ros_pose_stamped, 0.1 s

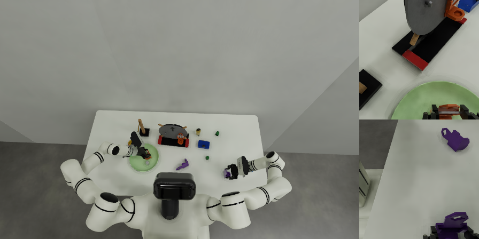R 243 -331 49, 1 58 -82, 100 0 0, 46. L 376 170 74, 24 -43 -87, -86 -51 1, 37. Camera -86 -41 1330, 49 0 -87, -2 -100 -1
right_pose: {position: {x: 0.2427, y: -0.3310, z: 0.0488}, orientation: {x: -0.675, y: -0.673, z: -0.216, w: 0.213}}
right_gripper: {position: 0.0455}
left_pose: {position: {x: 0.3765, y: 0.1703, z: 0.0739}, orientation: {x: 0.840, y: -0.479, z: 0.219, w: 0.130}}
left_gripper: {position: 0.0369}

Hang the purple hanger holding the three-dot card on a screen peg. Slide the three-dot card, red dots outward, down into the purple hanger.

right_pose: {position: {x: 0.2446, y: -0.3253, z: 0.0730}, orientation: {x: -0.681, y: -0.667, z: -0.217, w: 0.211}}
right_gripper: {position: 0.0000}
left_pose: {position: {x: 0.3773, y: 0.1690, z: 0.0870}, orientation: {x: 0.840, y: -0.480, z: 0.220, w: 0.129}}
left_gripper: {position: 0.0000}
